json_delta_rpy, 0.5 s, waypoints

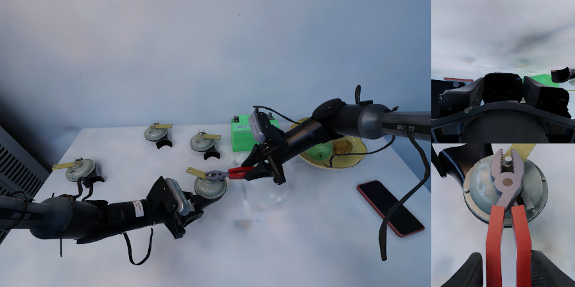R 319 -48 129, -6 73 -68, 100 7 -1, 27. L 261 94 69, 39 -73 -56, 87 49 -4, 53. Camera 12 24 548, 70 1 -72, -2 -100 -4

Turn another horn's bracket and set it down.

{"right": {"position": {"x": -2.5, "y": 0.5, "z": 0.7}, "rotation": {"roll": 0.1, "pitch": -0.1, "yaw": 0.4}, "grip": 0.12}, "left": {"position": {"x": 0.4, "y": -3.5, "z": 0.6}, "rotation": {"roll": -0.1, "pitch": -0.3, "yaw": -0.1}, "grip": 0.12}}
